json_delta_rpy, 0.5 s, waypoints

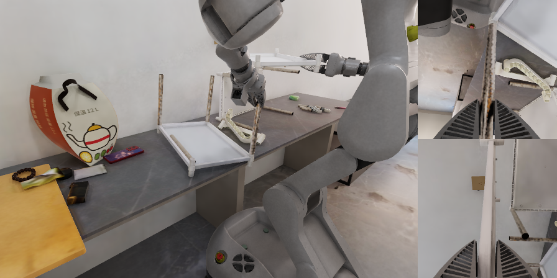R 366 -345 389, 94 32 9, 8 3 -100, 29. L 310 28 255, 22 -71 -67, 95 31 -2, 21. Camera -281 782 503, 70 -59 -39, -65 -76 0

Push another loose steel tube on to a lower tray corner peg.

{"right": {"position": {"x": 0.1, "y": -0.1, "z": -0.3}, "rotation": {"roll": 0.0, "pitch": 0.0, "yaw": 0.1}, "grip": 0.00}, "left": {"position": {"x": 1.8, "y": 2.8, "z": -6.7}, "rotation": {"roll": 0.5, "pitch": 0.0, "yaw": 0.4}, "grip": 0.11}}
